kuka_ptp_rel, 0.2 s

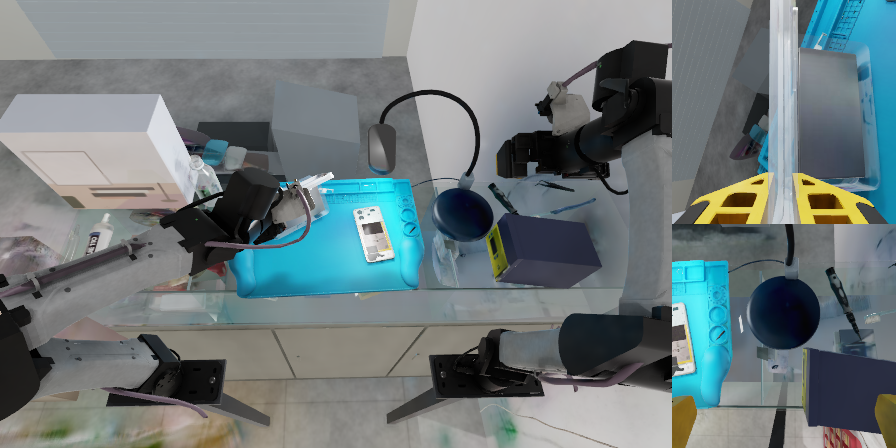R joints -12 77 97 -82 -6 -10, 280 -351 301, 47 2 -88, 1 -100 -2, 93. L joints -44 73 48 -16 -22 38, 306 106 167, 76 -21 -62, -64 -39 -66, 8. Camera -114 2 762, 52 -3 -85, -2 -100 2

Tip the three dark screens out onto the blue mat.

R: GRIP(94.0)
L: PTP_REL {A1 -6.37, A2 -0.97, A3 -4.53, A4 4.89, A5 -8.40, A6 0.03}
L: GRIP(0.0)
